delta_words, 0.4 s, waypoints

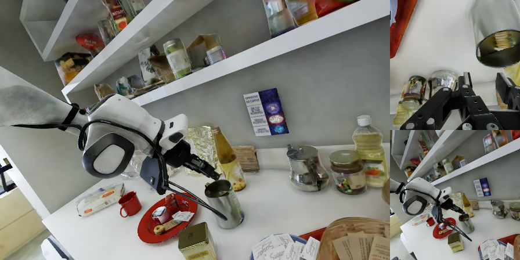R -59 271 498, 43 86 28, -55 0 84, 35. Camera 477, -10 25 96, 93 37 0

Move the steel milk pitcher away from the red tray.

R left 3 down 2 near 1 cw 1 tipleft 1 close 1
